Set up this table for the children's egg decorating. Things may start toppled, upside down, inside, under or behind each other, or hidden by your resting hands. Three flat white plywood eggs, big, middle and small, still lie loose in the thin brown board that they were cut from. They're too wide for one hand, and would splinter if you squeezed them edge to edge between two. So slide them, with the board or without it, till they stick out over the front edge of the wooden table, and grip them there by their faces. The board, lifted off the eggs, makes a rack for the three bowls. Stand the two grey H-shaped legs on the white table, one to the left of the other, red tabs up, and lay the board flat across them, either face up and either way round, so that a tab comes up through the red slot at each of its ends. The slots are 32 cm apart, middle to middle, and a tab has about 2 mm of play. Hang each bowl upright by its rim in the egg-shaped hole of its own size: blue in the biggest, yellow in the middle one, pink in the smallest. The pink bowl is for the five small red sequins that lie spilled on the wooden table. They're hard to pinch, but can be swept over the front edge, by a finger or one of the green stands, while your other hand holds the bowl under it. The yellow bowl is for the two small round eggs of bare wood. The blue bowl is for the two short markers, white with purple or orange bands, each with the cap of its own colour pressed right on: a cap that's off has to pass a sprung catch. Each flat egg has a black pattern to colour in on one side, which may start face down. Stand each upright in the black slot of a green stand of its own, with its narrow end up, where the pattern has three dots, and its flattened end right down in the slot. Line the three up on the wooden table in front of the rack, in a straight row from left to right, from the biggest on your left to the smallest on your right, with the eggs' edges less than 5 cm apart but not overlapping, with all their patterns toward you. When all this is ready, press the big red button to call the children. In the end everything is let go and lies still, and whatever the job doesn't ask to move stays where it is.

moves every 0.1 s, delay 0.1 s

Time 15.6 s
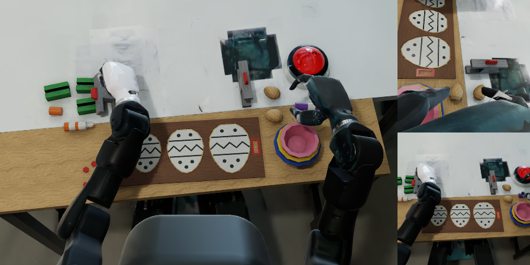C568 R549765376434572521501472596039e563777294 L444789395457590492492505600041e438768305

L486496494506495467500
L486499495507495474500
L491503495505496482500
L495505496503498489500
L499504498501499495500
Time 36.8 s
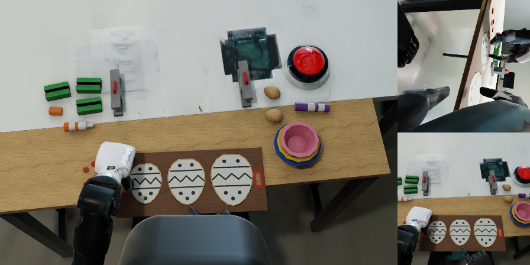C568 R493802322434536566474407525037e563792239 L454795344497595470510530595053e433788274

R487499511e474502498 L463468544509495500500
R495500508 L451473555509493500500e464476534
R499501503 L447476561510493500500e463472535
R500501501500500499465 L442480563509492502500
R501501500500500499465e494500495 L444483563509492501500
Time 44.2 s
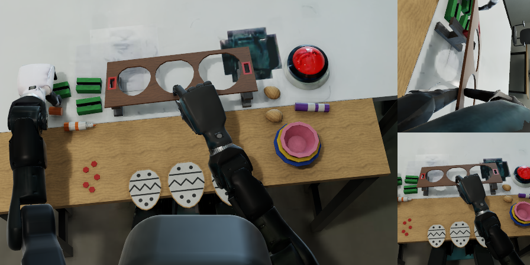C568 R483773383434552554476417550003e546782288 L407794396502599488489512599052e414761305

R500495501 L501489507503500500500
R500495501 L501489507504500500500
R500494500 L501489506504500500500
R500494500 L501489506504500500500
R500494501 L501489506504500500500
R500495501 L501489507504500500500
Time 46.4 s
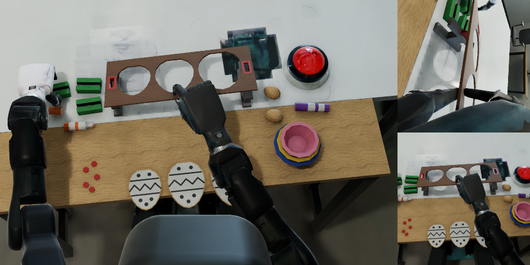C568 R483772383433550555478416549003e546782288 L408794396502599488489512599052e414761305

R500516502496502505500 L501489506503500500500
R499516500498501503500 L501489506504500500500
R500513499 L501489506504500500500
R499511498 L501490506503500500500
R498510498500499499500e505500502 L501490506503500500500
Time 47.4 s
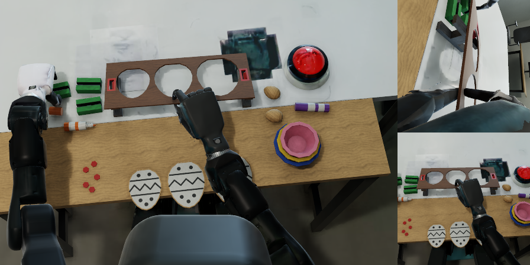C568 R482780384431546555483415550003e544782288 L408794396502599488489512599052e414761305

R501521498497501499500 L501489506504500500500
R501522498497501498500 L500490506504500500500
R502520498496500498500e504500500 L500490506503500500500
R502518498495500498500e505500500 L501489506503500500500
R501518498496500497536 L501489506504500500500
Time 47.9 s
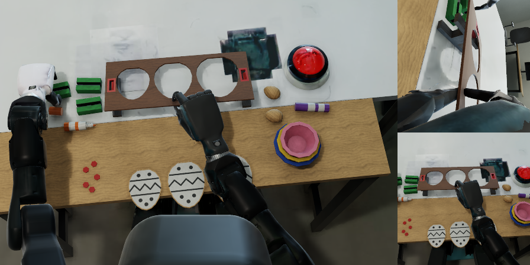C568 R482782384430544556485414549003e544782288 L407794396502599488489512599052e414761305

R500520498496500497536 L501489506504500500500
R502514498498501498520 L501490506503500500500
R501503500500501500506 L501489507503500500500
L501489507504500500500
L501489506504500500500
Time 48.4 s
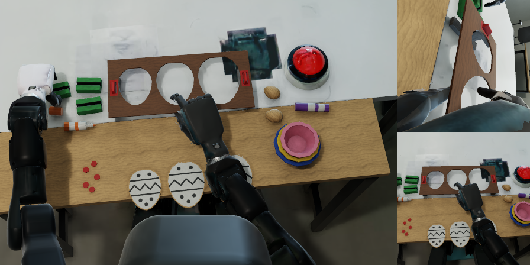C568 R482788383431548554482417552031e545782287 L407794396502599488489513599052e414761305

L501489506504500500500
L501489506504500500500
L501489506504500500500
L501489507504500500500
L501489506503500500500
L502489506503500500500
L501489506504500500500
L501489506504500500500
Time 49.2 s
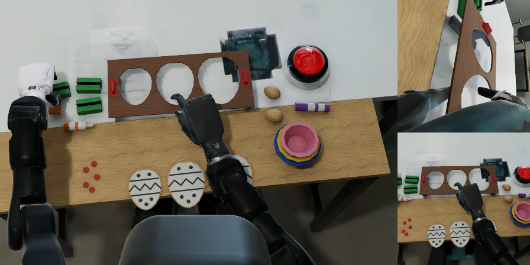C568 R483788383431548554483417552031e546783286 L407794396502599488489512599052e414761305

L501489506503500500500
L501489506503500500500
L501489506504500500500
R507501496 L501490506504500500500
R514501492499500499500 L501489506503500500500
R521503486 L501489506503500500500
R525504483 L501489507504500500500
R537502480496501497495 L501490506504500500500
R549499478493502495495 L501490506504500500500
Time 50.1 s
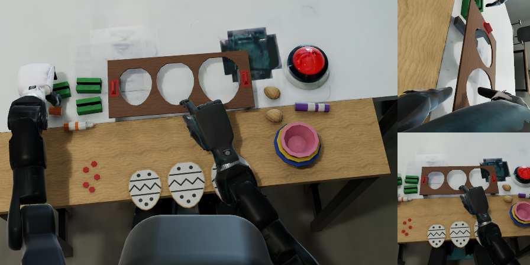C568 R491787377432551553481418554031e555785281 L407794396502599488489512599052e414761305

R562491475492503492500 L501489506503500500500
R570488474490503489500 L501489506503500500500
R573484474490502487500 L501489506504500500500
R573482475490501486500 L501489506504500500500
R572480477491501483500 L501490506503500500500
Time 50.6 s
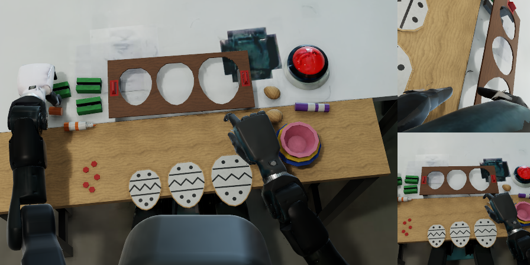C568 R520781364444571542469435569031e579783271 L407794396502599488489512599052e414761305

R573478480492500481500 L501489506503500500500
R570481481492499478500 L501489507504500500500
R571485482492500476500e553461496 L501489506504500500500
R559490485493499478500e540467495 L501489506504500500500
R548495488495499481500 L501490506503500500500
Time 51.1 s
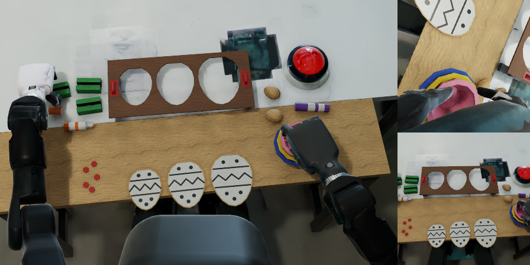C568 R552774353472592528451461578031e604769269 L407794396502599488489512599052e414761305

R532502491496500486500 L501490506503500500500
R521505494497500491500 L501489507504500500500
R510504496498499495500 L501489506504500500500
R504503498 L501489506503500500500
R501502499 L501489506503500500500
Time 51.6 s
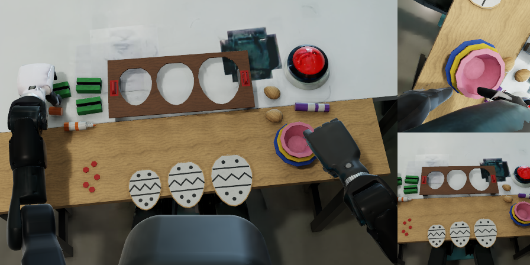C568 R561775351484596524446471579031e611763267 L407794396502599488489512599052e414761305

R501502499 L501489506504500500500
R501502499 L501490506504500500500
L501490506503500500500
L501489507504500500500
L501489507504500500500
L501489506503500500500
L501489506503500500500
L501489506504500500500
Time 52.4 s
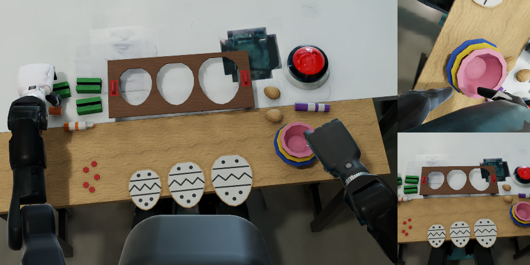C568 R561775351485596524446472579030e611763267 L407794396502599488489512599052e415761305

L501489506504500500500
L501489506503500500500
R499507500 L503494510505501500500
R498515500 L505499513507501500500
R498519501 L505502511506501500500
R497520501 L505502508504501500500
R497516501 L503496507503500500500
R498513500 L503491507503500501500
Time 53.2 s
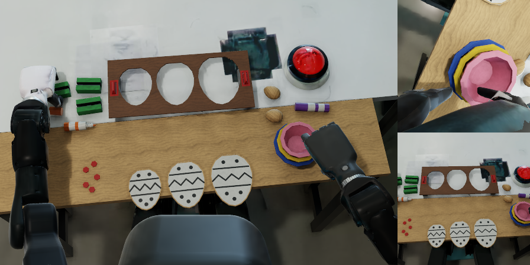C568 R561783351486596523445473579030e610765265 L407799397502600491488509599052e415761305

R498507500 L503488507504501501500
R499503500 L503489507504501500500
L502489507503500500500
L501489507504500500500
L502489507504500500500
L502489507503500500500
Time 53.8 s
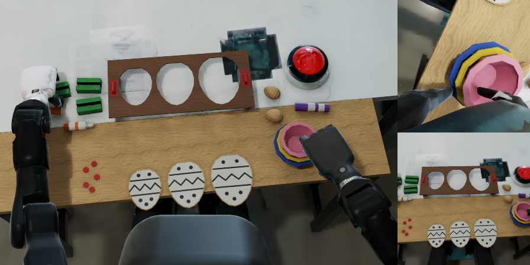C568 R561785351485596523446473579030e609766264 L408798398502600491489509599052e416761305

L502489507503500500500
L502489507504500500500
L502489506504501500500
L502489506503501500500
L501489507503500501500
L502489507504500500500
L502489506504500500500
R499500502500501500487 L501490506504500500460
R499500504500501500487 L501491505504500501460
R498501503500500501483 L502491505503500501472
R499502503500500501487 L501492505503500500474
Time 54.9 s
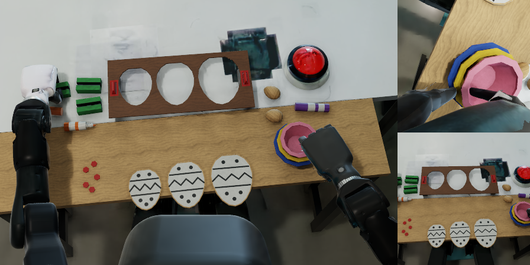C568 R560785352485596523446473580007e609767265 L408798398502600493489508599028e416761305

R499501502 L501492505503500500475
L501492505503500500475
L501492505
L501492505
L501492505
L501492505
L501493505
L501495503
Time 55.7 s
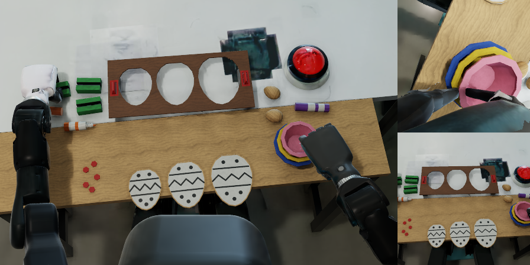C568 R560785352485596524446472580007e608767265 L408797398502600494489506599028e416761305

L500497502
L500497502
L500497502
L500496502
L500496502
L500497502
L500497501
L500496502
L500497502
L500497501
L500497501
L500497502500500500526
L500497502500500500526
L500497502501500500519
L500497501501500500505
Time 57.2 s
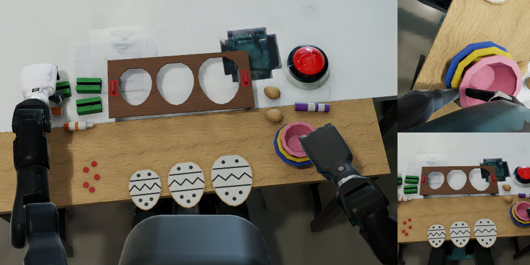C568 R560785352485596524446472579007e608767265 L408797399502600494489506599045e416761305

L500497501
L500498501
L500497501
L499502501500500501500
L498507500
L499506500
hold
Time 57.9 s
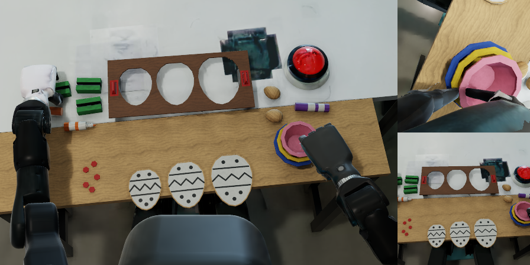C568 R560785352485596524446472579007e608767265 L407799398502600494488506599046e416761305

L501499501
L501498501
L501498501
L501498501
L500498501
L500498502
L500498501
L501498501
L501498501
L501497502
L500498502
L500498501
L501498501
L501498501
L501498501
L501499500502501501500
L501500500505502502500
L501502498505503502500
L502504497504503501500
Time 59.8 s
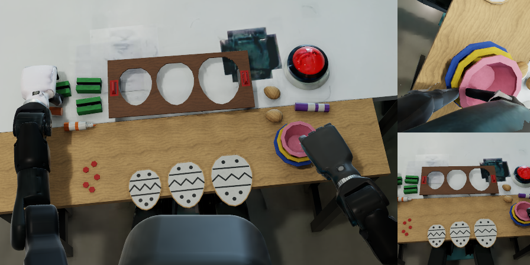C568 R560785352485596524446472579007e608767265 L408799398500600499490501600046e416762304

L501502499502501501460
L500500499500500501460
L501499500500501500470
L500499501501501500470
L500499501501500500470
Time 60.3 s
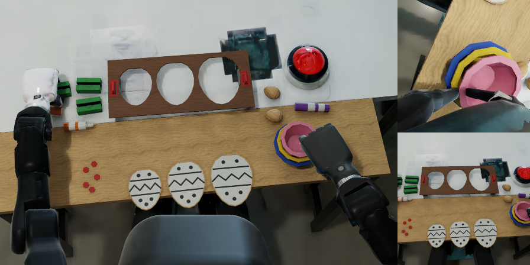C568 R560785352485596524446472579007e608767265 L408800398500600500492500600033e415764303

hold
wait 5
R501490500 L498491500
R503480499 L495484499500499500490
R501468500 L498476496
R502459502 L501472493
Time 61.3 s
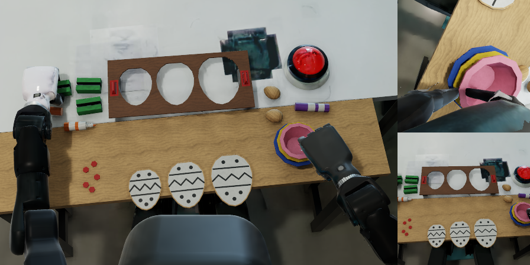C568 R560782351485597520445475580007e609766267 L408795397499600500492500600033e415765301

R486464498503499500498 L514476479501502499490
R473473493502497501498 L524481466500503499490
R450481484501494502498 L531493452500504500490
R436484477500492503498 L536501444500504500490
R424487473500489504498 L536512443500504500490e501530452
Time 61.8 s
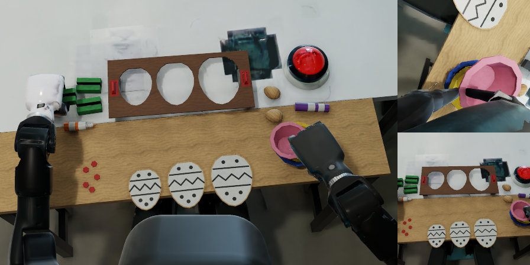C568 R546772344485597517442477578007e603766276 L420785380500600501496499600033e414774289

R423489473501488504498e443525532 L533519445500504500490e503527452
R421494472501486505498e437527525 L525525456498503500490
R420498472501485505498 L519527468499502500490
R421503471501485504498 L510527482
R422506470501484504498 L504526491499501500490
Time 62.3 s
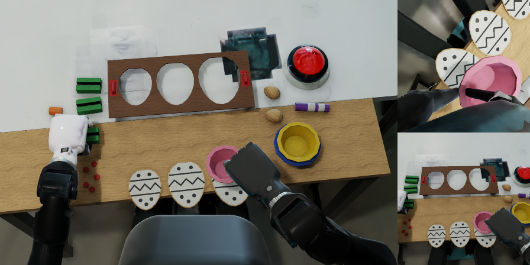C568 R511773332479597514428475565007e579777286 L431793363499600503501497600033e416784272

R424513469501484503498 L500520496
R426518470501485503498e444523482 L500513498
R428524469501485503498e451522475 L500505500
R430529469501485503498
R435536471502485503498
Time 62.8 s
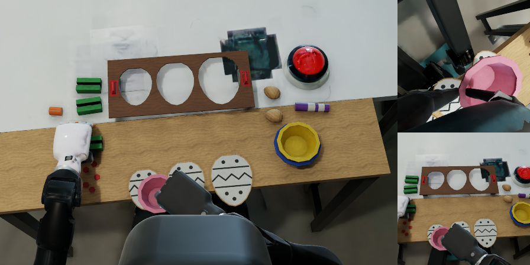C568 R476783319474596512414471542007e557784284 L431799362500600501501499600033e417786269

R439541474503485503498
R446549478502486501498
R452553481502488501498
R463548486503491501498
R472542489502493500498
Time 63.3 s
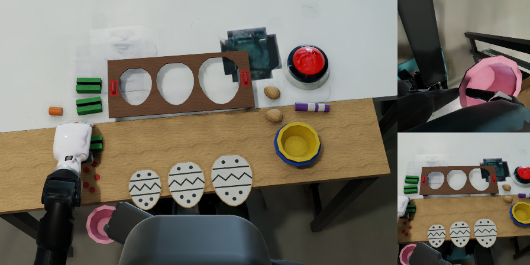C568 R450805310467594511408466519007e547787277 L431799362499600501501499600033e417786269

R482528494501496500498
R488517497
R494506499
R497500500e500499504
R498497501e501498505
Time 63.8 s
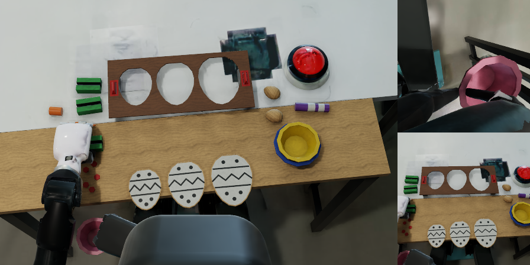C568 R444814308468594510407467515007e543788276 L431799362499600501501499600033e417786269

R499497502
R500497503
R500497503
R499497503
R499497502
R500497502
R500497502
R500498502
R500497502
R500497502
R497502507502503501498 L501501496
R495508511503507501498 L501501493501499500490
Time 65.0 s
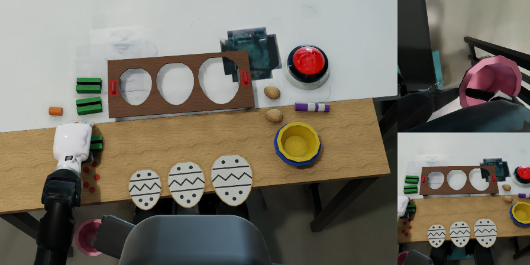C568 R444814308468594511407466515007e542788276 L431799362499600501501499600033e417786268

R495511514504511500498 L500502487
R493509512504512499498 L499502483
R493505511504512499498 L497502482
R495501511504513499498 L497502482
R496499511504514499498 L498502482498499500490
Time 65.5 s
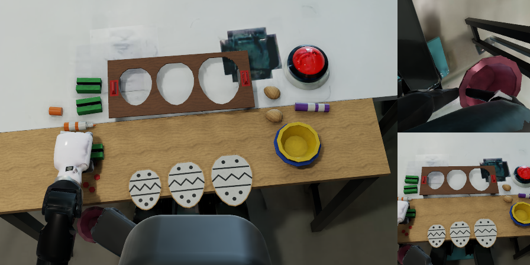C568 R443819316476594526410468531007e536788272 L431799355499600503502497600033e417787262

R496498511504514500498e476502475 L498502482
R495497506502508501498e485501484 L498502488e502503489
R497499503500506502498 L498502488
R499498504501504501498e496498503 L498501491e502502492
R500498506502505500498 L500502488
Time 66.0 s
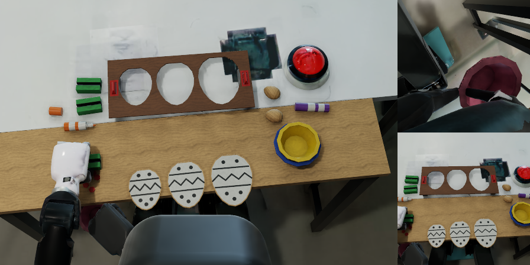C568 R443820319482593533415468542007e529788267 L430799349498600501501499600033e417788257

R499497505502503501498 L500502485
R498496504 L500502482
R499497502 L499502484
R499496502 L499502487
R499496503 L498502492
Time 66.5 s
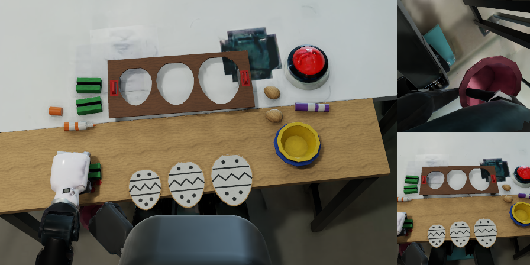C568 R442820320483593534416468544007e528788267 L431799343498600502501498600033e417789252

R500497503 L498502496
R500496502 L499501498
R500496502 L499501498
R500497502 L499502498
R500498502 L499502498
R500497502 L499501498
R500497502 L499501499
R500497503 L499502499
R500497502 L498501499
R500497502 L499501499
R500498502
R500497502
R500497502 L502501495
R500497502 L505502491
R500497502 L505503488
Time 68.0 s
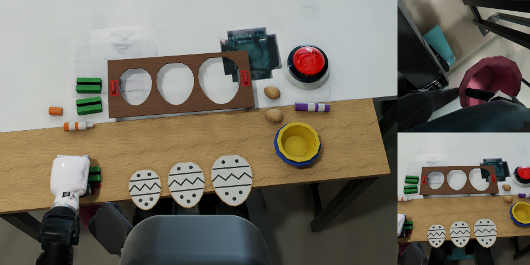C568 R442820320483592534416468544007e528788267 L431799341498600502501498600033e417789249

R500497502 L505503487
R500498502 L504503487
R500497502 L504503487
R500498502 L503503488
R500498502 L502503489
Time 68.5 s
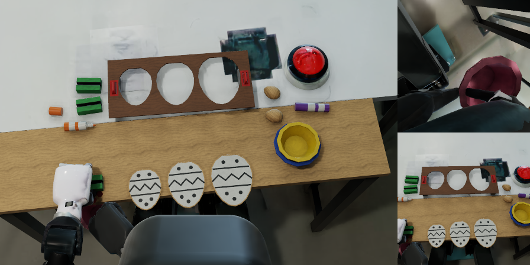C568 R442820320482592534416468544007e528788267 L433799336498600502501498600033e418790245

R500498502 L502502489
R500498502 L501502489
R500498502 L501502490
L501502490
L501502491
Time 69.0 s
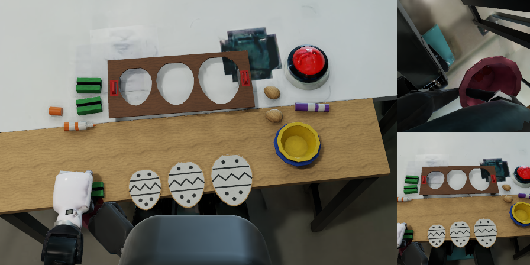C568 R442819320482592534416467544007e528788267 L433799332498600502501498600033e419790241

L502502492500500499490e506501491
L501502495e506501494
L500502497
L498493502
L496486507
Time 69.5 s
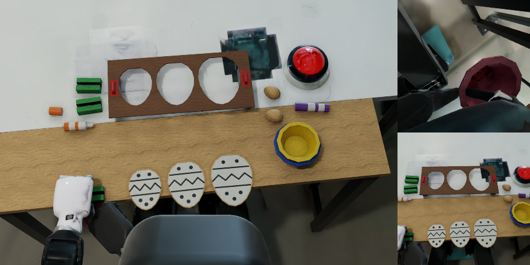C568 R442819320482592534416467544007e528788267 L433799330499600501500499600033e419789240

L491480512
L487475517
L474475522
L465475525
L462478524
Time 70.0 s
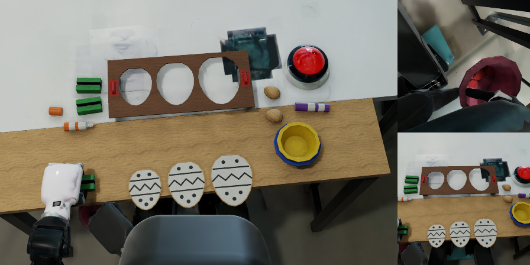C568 R442819320482592535416467544007e528788267 L425790337501600501501499600033e412787248

L466479522
L476484516
L484488511
L494494505
L498497502
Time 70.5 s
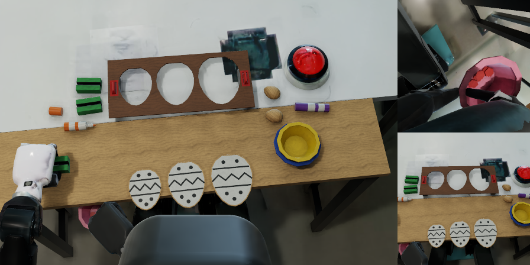C568 R442819320482592535416467544007e528788267 L415784344499600502500498600033e403782255

hold
hold
hold
hold
hold
hold
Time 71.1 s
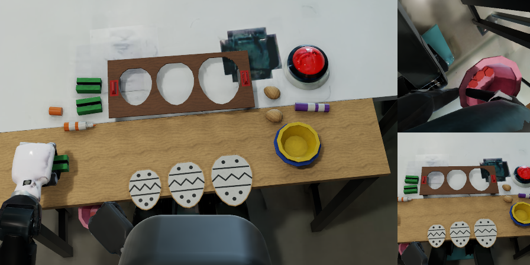C568 R442819320482592535416467544007e529788267 L415784344499600502501498600033e403782256

hold
R500500494498497499498
R502500488496493498498
R502500483494490497498
R504501482493490496498e510503498
R507494482493490496498e512503499
R511488482492491497498
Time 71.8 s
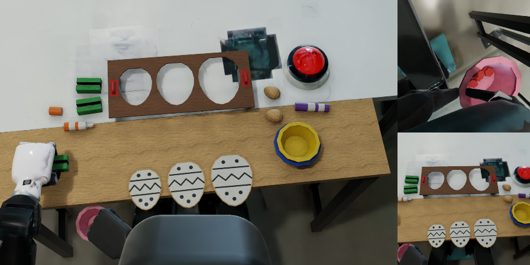C568 R442817312481596522409474533007e533788269 L415784344499600502501498600033e403782256

R514478485493491498498
R518471489495493498498
R517454496499496499498
R516443499e504491526
R513438514502501501498e496485537
